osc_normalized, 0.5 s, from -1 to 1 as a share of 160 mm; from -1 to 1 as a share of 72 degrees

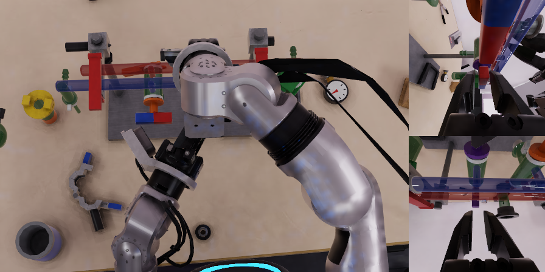R 400 10 250, 64 -2 -77, 4 100 0, 18. L 332 10 184, 85 -53 2, -2 0 100, 22. Camera 82 29 927, 28 -2 -96, -6 -100 0

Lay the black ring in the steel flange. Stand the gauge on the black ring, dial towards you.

[-0.041, 0.016, 0.142, 0.001, 0.000, 0.003, 0.53, 0.000, 0.000, 0.000, 0.000, 0.000, 0.000, 0.46]
